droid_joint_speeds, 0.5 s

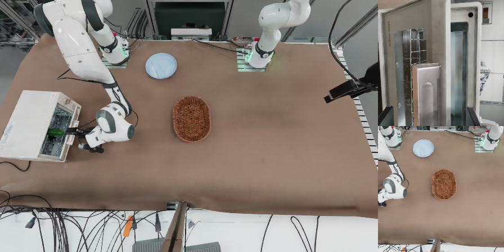R joints 21 48 -4 -89 -65 89 51, 634 -73 155, -2 -98 -22, -3 -22 98, 76. Camera 843 543 923, -32 -1 -95, 0 100 0

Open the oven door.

[-0.36, -0.40, 0.10, -0.28, 0.35, 0.59, -0.32, 0.00]
